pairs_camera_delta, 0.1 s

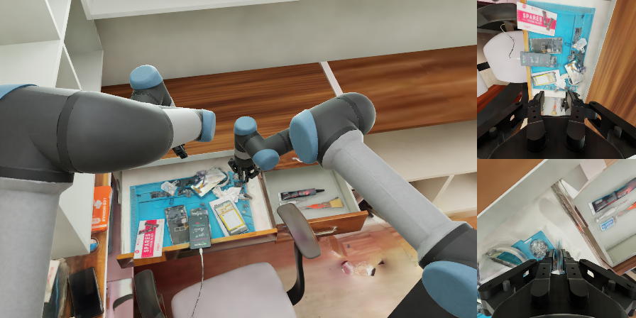R 22 73 1543, 0 64 77, 91 31 -26, 14. L -174 -33 1202, 20 59 78, -27 -74 62, 42. Camera 1431, 0 -64 -77

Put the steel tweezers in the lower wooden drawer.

R: position x=+2 y=+3 z=+1 rotation rx=-0.2 ry=+0.2 rz=-0.2 | L: position x=+0 y=+0 z=+0 rotation rx=-0.1 ry=+0.0 rz=+0.0 grip=+1
